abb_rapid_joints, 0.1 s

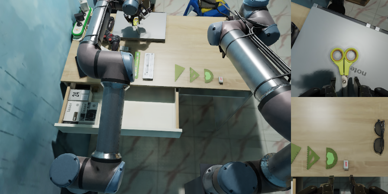R joints -80 -98 -99 -72 90 192, 550 -348 211, 0 -1 -100, -3 -100 1, 31. L joints -94 -159 -23 -82 93 157, 907 127 60, 11 4 -99, 35 -94 0, 36. Camera -84 -6 997, 45 4 -89, 5 -100 -2
T_ROB_R: MoveAbsJ [-80.0,-98.1,-99.3,-72.1,89.5,192.2], vmax, fine, tool0;
T_ROB_R: g_MoveTo 31.1;
T_ROB_L: MoveAbsJ [-93.9,-159.2,-22.8,-81.7,92.6,156.7], vmax, fine, tool0;
T_ROB_L: g_MoveTo 36.1;

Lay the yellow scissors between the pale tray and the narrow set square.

T_ROB_R: g_MoveTo 30.8;
T_ROB_L: MoveAbsJ [-93.8,-159.9,-24.2,-80.2,92.1,156.8], vmax, fine, tool0;
T_ROB_L: g_MoveTo 36.8;
